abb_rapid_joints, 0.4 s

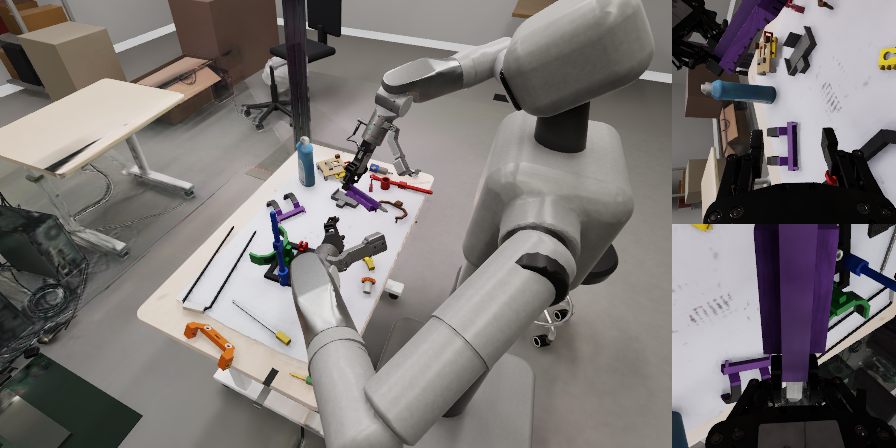R joints 100 62 -109 -110 -15 -26 42, 421 -136 216, 25 45 -86, 13 86 50, 18. L joints -51 55 82 -104 15 -22 -9, 387 4 179, 24 -91 -33, -41 21 -89, 45. Camera 95 614 844, 32 -65 -69, -90 -44 0
T_ROB_R: MoveAbsJ [99.9,61.6,-108.8,-109.8,-14.7,-26.1,42.4], vmax, fine, tool0;
T_ROB_R: g_MoveTo 17.9;
T_ROB_L: MoveAbsJ [-50.9,55.4,82.4,-104.0,14.6,-22.0,-8.9], vmax, fine, tool0;
T_ROB_L: g_MoveTo 45.0;

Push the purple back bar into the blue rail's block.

T_ROB_R: g_MoveTo 0.0;
T_ROB_L: MoveAbsJ [-53.9,52.0,81.1,-106.3,27.4,-23.6,-10.3], vmax, fine, tool0;
T_ROB_L: g_MoveTo 45.3;
